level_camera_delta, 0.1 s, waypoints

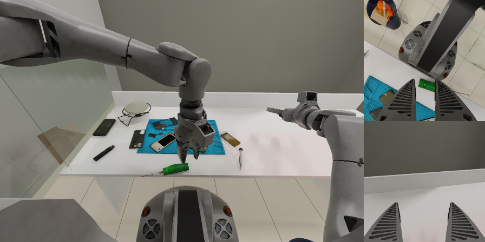R 511 405 639, 18 43 89, 98 0 -20, 119. L 27 451 371, 0 100 -1, -87 0 -50, 48. Base. Camera 581, 0 59 81, 100 0 0

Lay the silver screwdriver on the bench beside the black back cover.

R500499500500500499499 L499500501500500500501 B517490500
